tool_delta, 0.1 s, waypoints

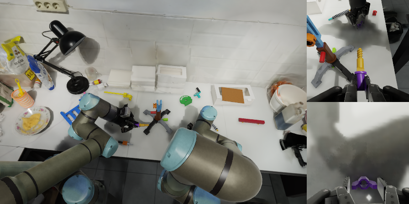R 268 1034 431, -1 100 1, 65 1 -76, 52. L -81 867 436, 58 81 7, -4 11 -99, 15. Camera 1053, 1 83 56, 100 -2 0

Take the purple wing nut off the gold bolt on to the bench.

R500500492500500501501 L500500500500500500485
